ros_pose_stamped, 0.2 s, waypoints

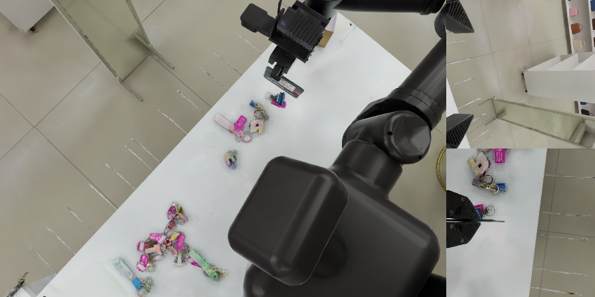R 248 -346 115, 0 1 -100, 1 -100 -1, 3. L 374 438 252, 75 -31 -58, -39 -92 -1, 103. Camera 161 29 1007, 10 -13 -99, -81 -59 0
right_pose: {position: {x: 0.2475, y: -0.3455, z: 0.1153}, orientation: {x: -1.000, y: -0.005, z: 0.000, w: 0.004}}
right_gripper: {position: 0.0032}
left_pose: {position: {x: 0.3743, y: 0.4381, z: 0.2524}, orientation: {x: 0.870, y: -0.183, z: 0.449, w: 0.086}}
left_gripper: {position: 0.1030}

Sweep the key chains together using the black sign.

right_pose: {position: {x: 0.2547, y: -0.3740, z: 0.1164}, orientation: {x: -1.000, y: 0.000, z: -0.002, w: 0.004}}
right_gripper: {position: 0.0000}
